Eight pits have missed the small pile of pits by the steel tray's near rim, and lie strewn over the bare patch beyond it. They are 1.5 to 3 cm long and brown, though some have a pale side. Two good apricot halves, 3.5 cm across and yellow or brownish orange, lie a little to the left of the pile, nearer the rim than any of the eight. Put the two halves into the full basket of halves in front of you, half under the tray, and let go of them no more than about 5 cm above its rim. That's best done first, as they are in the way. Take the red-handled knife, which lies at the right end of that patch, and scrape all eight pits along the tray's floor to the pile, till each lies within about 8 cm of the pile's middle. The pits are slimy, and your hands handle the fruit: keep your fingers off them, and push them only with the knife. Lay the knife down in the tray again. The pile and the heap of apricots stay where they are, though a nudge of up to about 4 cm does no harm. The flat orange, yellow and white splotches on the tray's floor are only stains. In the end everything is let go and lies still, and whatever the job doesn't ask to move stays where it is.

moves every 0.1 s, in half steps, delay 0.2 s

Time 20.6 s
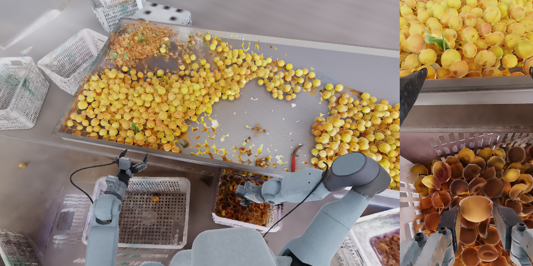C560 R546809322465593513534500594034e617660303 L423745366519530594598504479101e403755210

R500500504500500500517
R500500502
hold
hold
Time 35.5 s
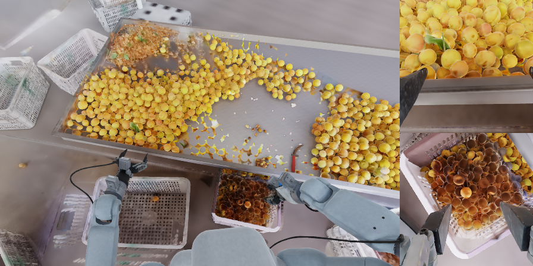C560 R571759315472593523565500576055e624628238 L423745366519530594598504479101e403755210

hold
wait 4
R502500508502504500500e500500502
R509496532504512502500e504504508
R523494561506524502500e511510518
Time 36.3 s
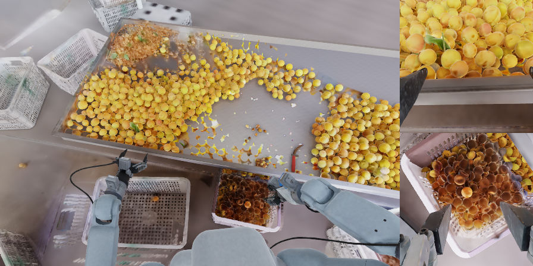C560 R571758315473593524566500575055e625628238 L423745366519530594598504479101e403755210

R538490592510534502500e517516527
R553490608510542504500e520518533
R569492611510550504500e522522537
R587496608508556502500e524526539
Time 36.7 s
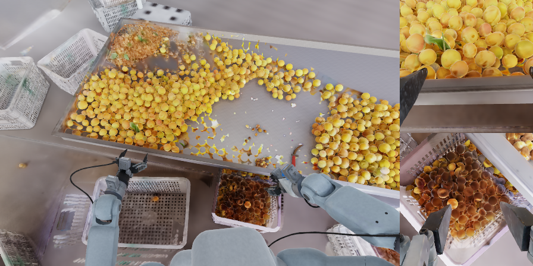C560 R578757330477591534582499557055e627630242 L423745366519530594598504479101e403755210

R595502596502558500500e526530539
R600508579498558500500e526534539
R597512562496556500500e524532535
R592516540492552500500e521532531
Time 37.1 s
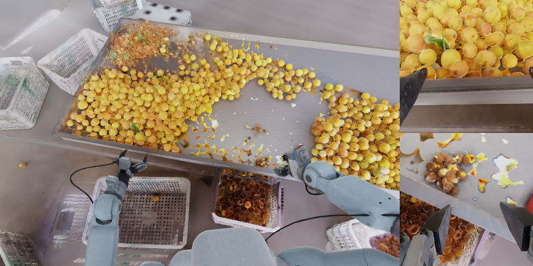C560 R596758349493591542598499519055e632636249 L423745366519530594598504479101e403755210

R579518524490546502500e519530525
R565518513490538502500e515526521
R548514506492528500500e511520516
R528508503496516500500e506512508
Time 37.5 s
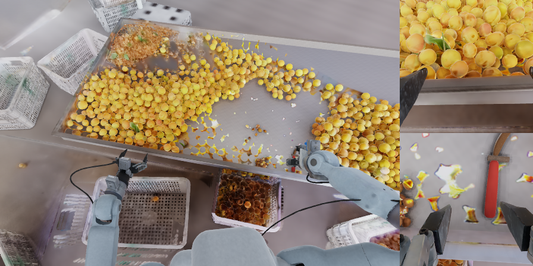C560 R613762353506593535599500484055e635641254 L423745366519530594598504479101e403755210

R512502503e504506504
R504500504
hold
hold
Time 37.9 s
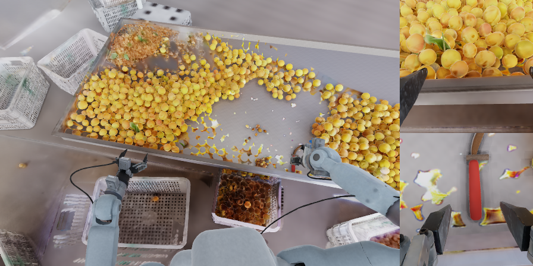C560 R616763353508594533598500478055e636643256 L423745366519530594598504479101e403755210

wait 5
R500510500500500500484
R500520500500500500484
R500524498500500500488
R500520500
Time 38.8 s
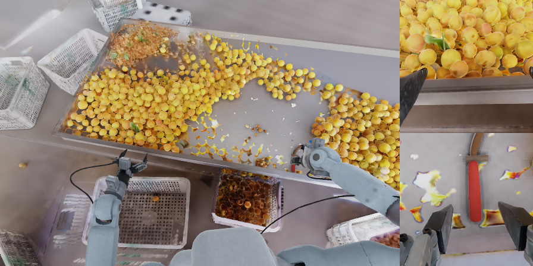C560 R616765353508594533597500477042e637644257 L423745366519530594598504479101e403755210

R498518500e495498512
R498510500e492494510
R502508498498500500495
R502512498500500500495
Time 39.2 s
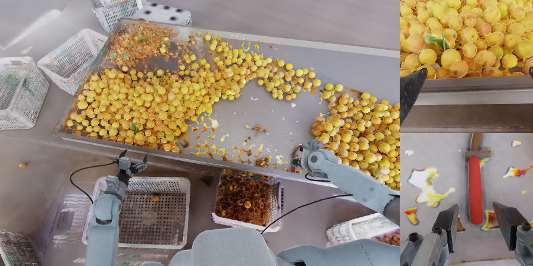C560 R616768353508594533597500477040e637645259 L423745366519530594598504479101e403755210

R500514500
R498514498
R496512498
R496510500
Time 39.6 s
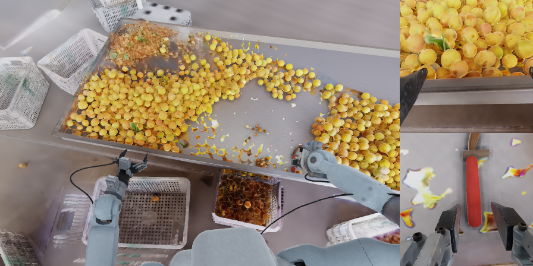C560 R617770353508594533597500477035e637645260 L423745366519530594598504479101e403755210

R496510500
R498510500
R498508500
R498508500
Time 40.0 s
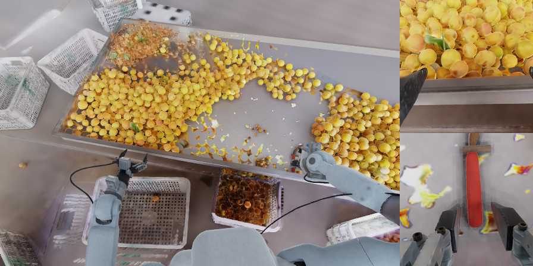C560 R616772353508594533597500477035e637647261 L423745366519530594598504479101e403755210

R498510500
R498510500
R498510500
R498508502
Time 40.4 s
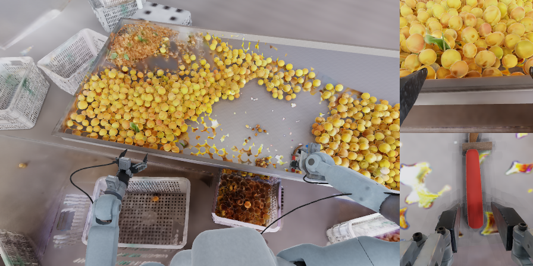C560 R616774353508594533597500477035e638647262 L423745366519530594598504479101e403755210

R498504502500500500465
R498500502500500500465
R500500502500500500476
R500500500500500500484
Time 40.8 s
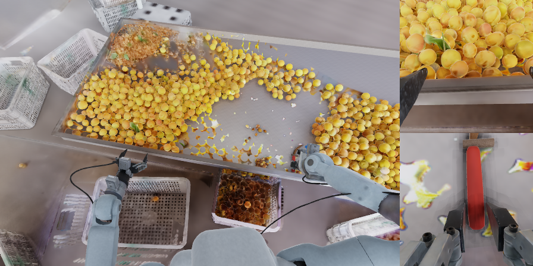C560 R616775353508594533597500477017e638648262 L423745366519530594598504479101e403755210

R500500500500500500484
R500500500500500500484
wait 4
R500488502500496498490
R500476506502494496490
R498472508502494496490
R496474506502492496490
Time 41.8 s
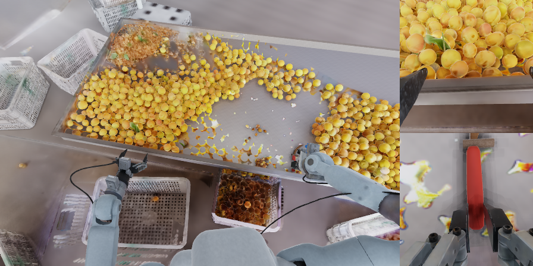C560 R617773354509594533598499479017e637647262 L423745366519530594598504479101e403755210

R498472506502490496490
R498470506502492494490
R498470506502492494490e478470497
R496470508502492496490e476468497
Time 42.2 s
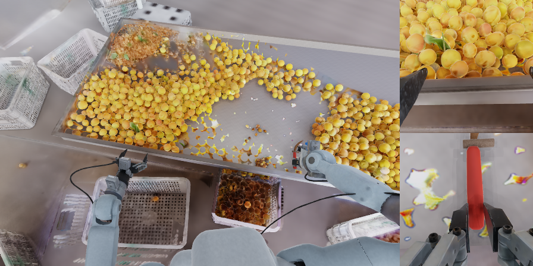C560 R617768355510593535599495484017e635644260 L423745366519530594598504479101e403755210

R500482504502494498490
R502484502502494496490
R500478502500494496490e478474499
R496470506502492496490e470466499
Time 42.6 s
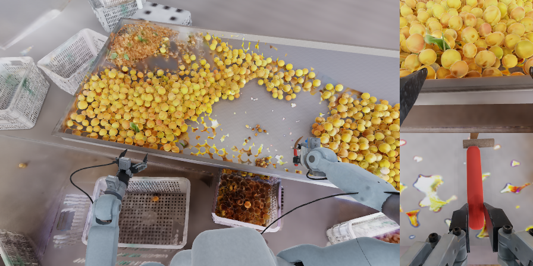C560 R617763356511592537599493489017e632639260 L423745366519530594598504479101e403755210

R502478506502494496490
R502492502
hold
hold
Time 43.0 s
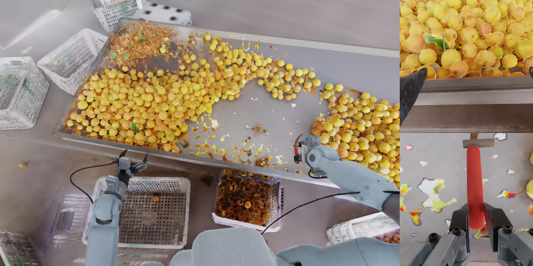C560 R616759358511592538599491492017e629635259 L423745366519530594598504479101e403755210

hold
R504498504500500498490e498498502
R515496513504498494490e496498506
R529492529507496488490e494498510
R542488540509494484490e493498516
R555480554511490477490e491498520
R561472567515488473490e489498525
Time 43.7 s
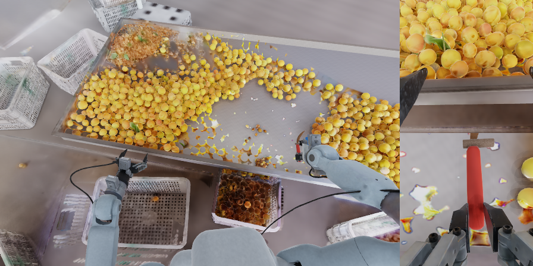C560 R621758362517589542598483495017e628635261 L423745366519530594598504479101e403755210

R564468577517484471490e487500529
R564462583519480467490e485500533
R562454591520478465490e484502535
R552450596518474463490e484504539
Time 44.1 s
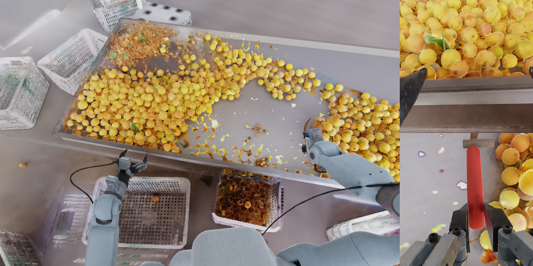C560 R633752375528580553594465503017e626634266 L423745366519530594598504479101e403755210

R543446600518470461490e482506543
R527446601518468459490e480506545
R513450600514464459490e478510547
R497456598512460457490e478512549
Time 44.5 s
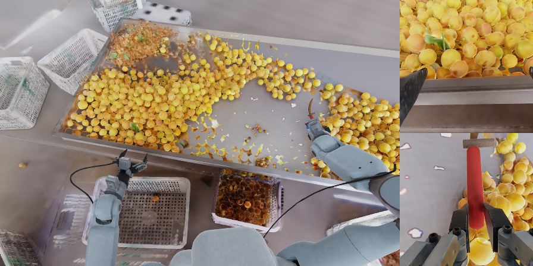C560 R642741396535562570578439515017e622635274 L423745366519530594598504479101e403755210

R482462595510456457490e478514549
R464474586508454460490e478516549
R454486578504454462490e478518547
R443502567500452462490e478522547
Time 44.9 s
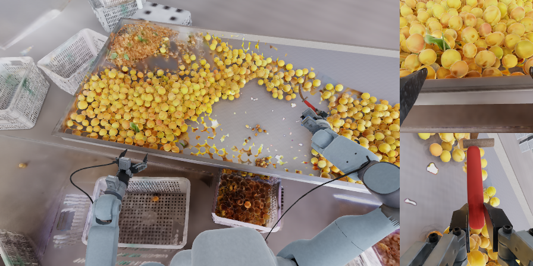C560 R638731418525544586544415531017e617638285 L423745366519530594598504479101e403755210

R437516557498452462490e478524545
R434530545494454464490e480524543
R435540533492456466490e480526541
R439546523491456468490e480526537
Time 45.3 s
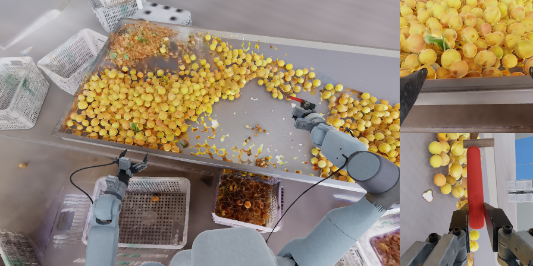C560 R624735429504542591505409542017e613642294 L423745366519530594598504479101e403755210

R445554513489460470490e482526535
R452556506489464472490e483524531
R458556500489468476490e485524529
R468552495489472478490e487522525
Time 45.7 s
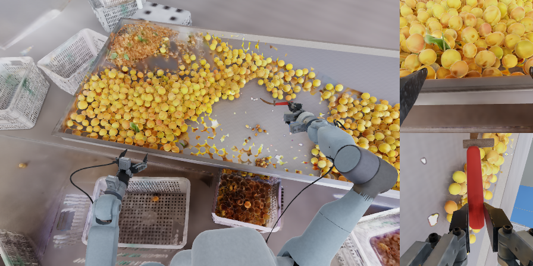C560 R611746432487550586472415545017e609647301 L423745366519530594598504479101e403755210

R474546495489476482490e489518521
R482536495491482486490e491516516
R488526497494486490490e493512512
R492514498496492494490e496506506
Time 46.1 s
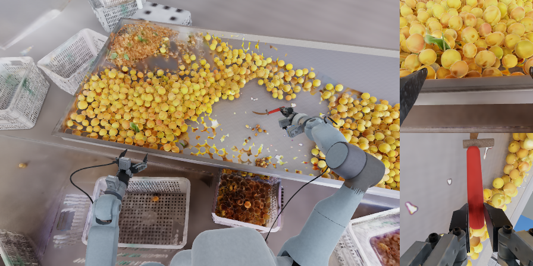C560 R606756430480559578453424545017e606651305 L423745366519530594598504479101e403755210

R498504500e500502502
hold
hold
hold
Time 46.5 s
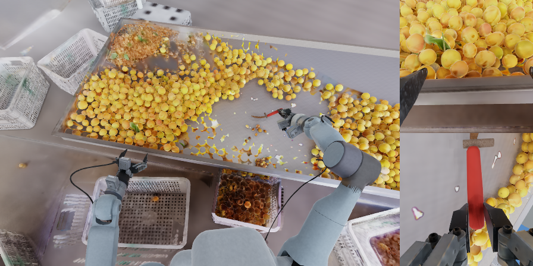C560 R605758430479561576449426545017e606652306 L423745366519530594598504479101e403755210

hold
R502510498
R502522494
R504528490
R501530488500502502490
R502530490
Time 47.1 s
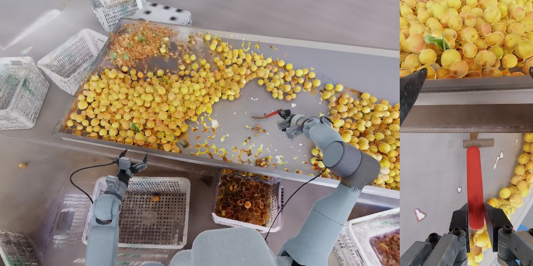C560 R605761429479561576449426544017e606653307 L423745366519530594598504479101e403755210

R502526490
R501514482500502500490
R501504474
R498506466498504500490
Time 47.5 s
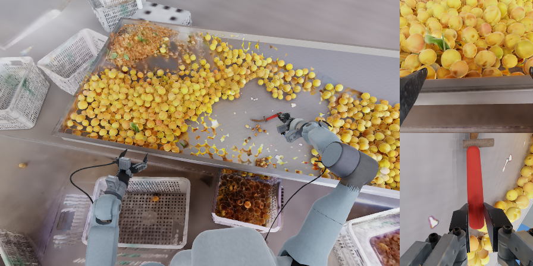C560 R605764427480560577450426544017e607654307 L423745366519530594598504479101e403755210

R502506466
R498506466
R502504466500502502490
R502504466500504502490
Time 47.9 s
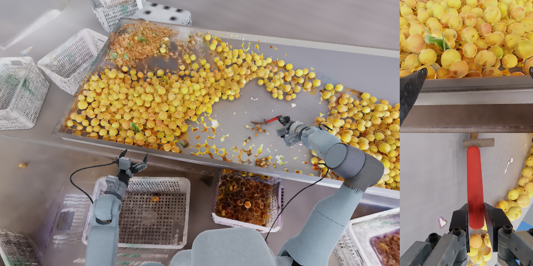C560 R605765422481560577450426545017e607651305 L423745366519530594598504479101e403755210

R501504474
R499504474
R501504470
R501504468
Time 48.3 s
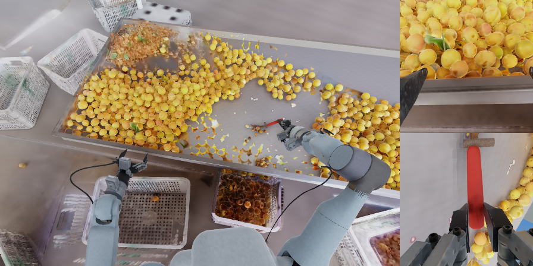C560 R605765417482560578452426546017e609648302 L423745366519530594598504479101e403755210

R500504466
R501502476
R501502476
R501502472
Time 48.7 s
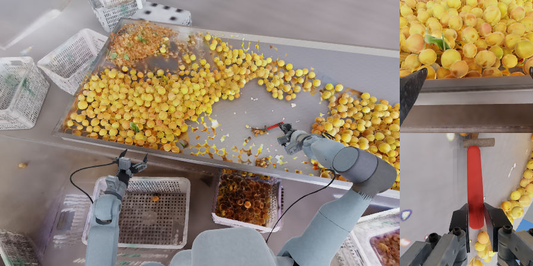C560 R605765411482560578452425546017e610646299 L423745366519530594598504479101e403755210

R500504466
R500504466
R499502476
R499502476498498500490
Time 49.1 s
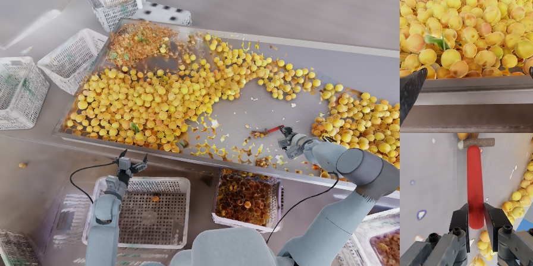C560 R604765406482560578452425546017e611644297 L423745366519530594598504479101e403755210

R499502470
R500504466500498500490
R500504466
R501504476
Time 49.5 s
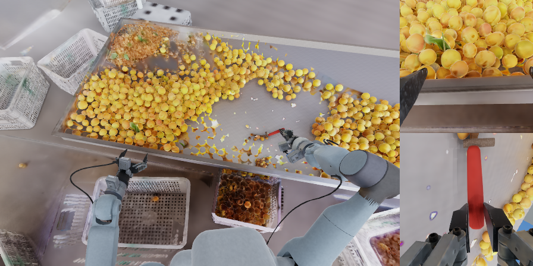C560 R604765401481560578450426545017e611642295 L423745366519530594598504479101e403755210

R501504476498498502490
R501502470
R502502466
R499502468500498500490
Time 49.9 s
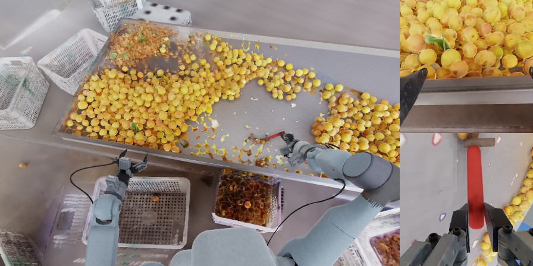C560 R604765396480560577450426545017e612641293 L423745366519530594598504479101e403755210

R499502478
R501502476
R501502470
R498504466
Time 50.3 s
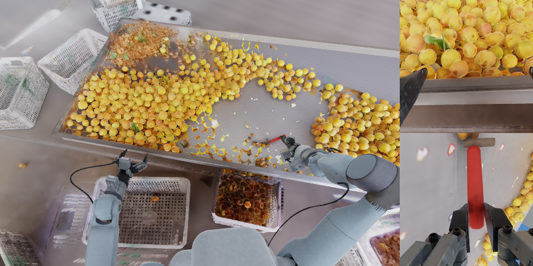C560 R604765392479560577450426544017e613640291 L423745366519530594598504479101e403755210

R499502468
R499502476
R501502476500504500490
R501502472
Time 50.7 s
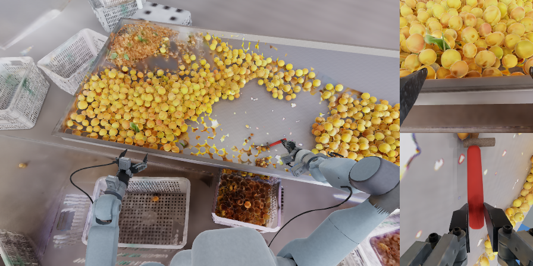C560 R603765386479560577450426544017e614638288 L423745366519530594598504479101e403755210

R499504470498504502490
R499504470498506502490
R501502468500506500490
R499502472500504500490
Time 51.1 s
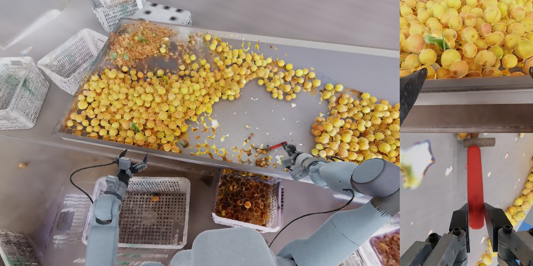C560 R604765381482560578451426546017e614636286 L423745366519530594598504479101e403755210

R499504474498506502490
R501504472498508502490
R502494490
R502486510
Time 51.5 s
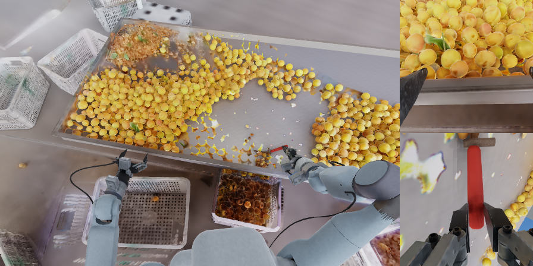C560 R604765377484560578453426548017e614635285 L423745366519530594598504479101e403755210

R503484518
R503478516
R503474512
R505470514
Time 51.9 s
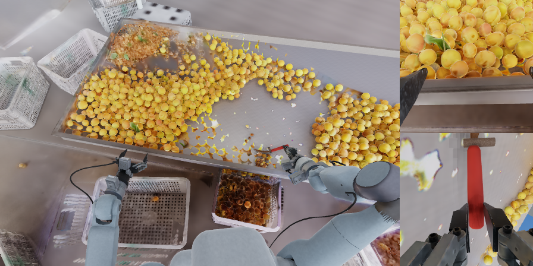C560 R604763377485561578454426549017e613633283 L423745366519530594598504479101e403755210

R507470512
R504482508
R504482508
R504478508
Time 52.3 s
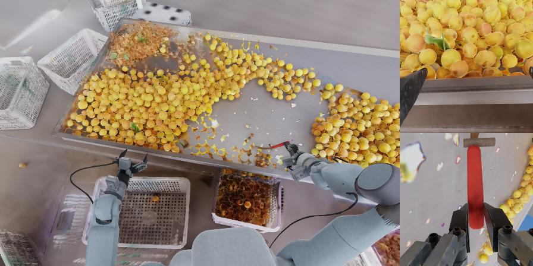C560 R604757380485560578454426548017e611630281 L423745366519530594598504479101e403755210

R504476510
R504488504
R504498500
hold
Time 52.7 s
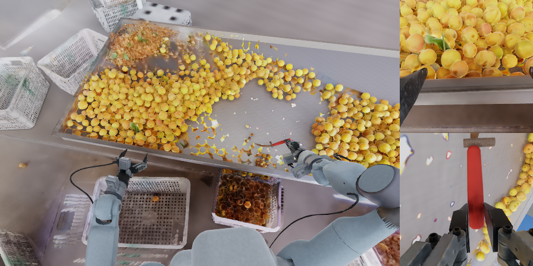C560 R604754381485560578454426548017e610629279 L423745366519530594598504479101e403755210

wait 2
R498502510500498500490
R493502522
R487502529500496500490
R485500529
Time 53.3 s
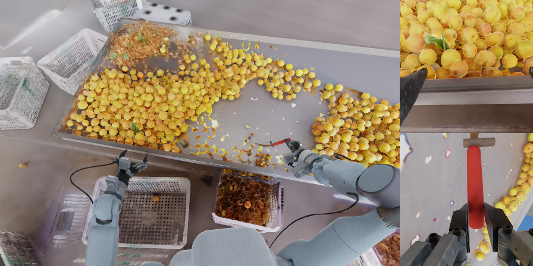C560 R604754383484561578453426548017e610629280 L423745366519530594598504479101e403755210

R489500529502496500490
R487502529502494500490
R487502529
R487500531500496500490
